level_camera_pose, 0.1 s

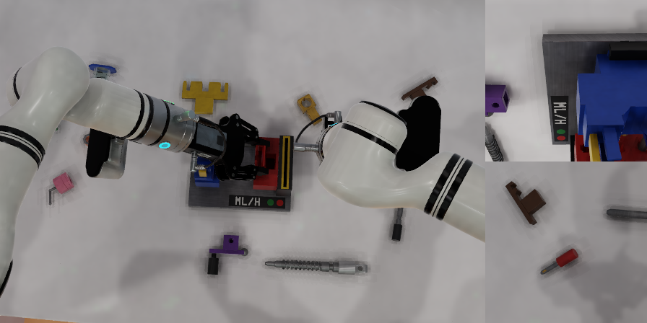R 121 864 242, 2 97 26, -6 26 -96, 12. L 22 836 222, 71 70 -5, 6 1 100, 33. Camera 917, 0 97 25, 100 0 0
R530716310502597526494526404012 L505709306571570495506501600033

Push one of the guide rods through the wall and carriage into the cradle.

R527716310501597526494526404007 L505709306571570495506501600030
